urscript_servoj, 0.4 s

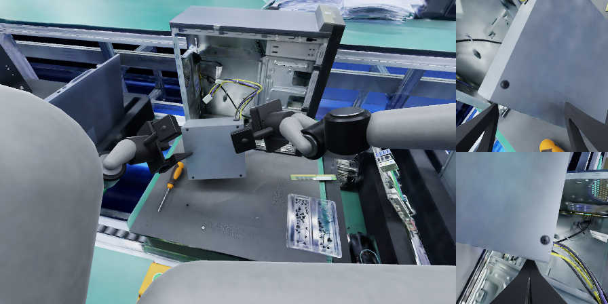R joints -69 50 -85 -122 -12 26 -7, 499 13 164, 64 55 -54, 46 28 84, 0. L joints -42 86 -68 -121 23 -17 -3, 467 173 136, 64 -65 -40, -75 -42 -52, 61. Torso joints 659. Base. Camera 61 55 507, 71 1 -70, 2 -100 0
servoj([-1.1973, 0.8763, -1.4817, -2.1260, -0.2074, 0.4500, -0.1222]) # right
rq_move(255) # right
servoj([-0.7384, 1.4987, -1.1813, -2.1086, 0.3927, -0.2953, -0.0528]) # left
rq_move(82) # left
set_torso([0.659])
set_base([0.000, 0.000, 0.0000])

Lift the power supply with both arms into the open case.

servoj([-1.1916, 0.8454, -1.4973, -2.0976, -0.3658, 0.4541, -0.0779]) # right
servoj([-0.7016, 1.3947, -1.1364, -1.9327, 0.2164, -0.4780, 0.0382]) # left
rq_move(85) # left
